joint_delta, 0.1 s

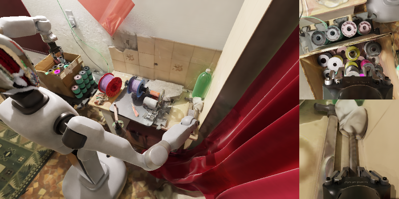R joints -31 31 -12 55 38 -29 -19, 615 -634 15, 63 -12 -77, 15 -95 27, 24. L joints 84 41 -24 -85 -37 -8 72, 415 532 304, 0 4 -100, -100 7 0, 46. Camera -81 -614 1062, 53 31 -79, 51 -86 0

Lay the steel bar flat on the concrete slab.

R501499500501500499500476 L500500500500500500500501
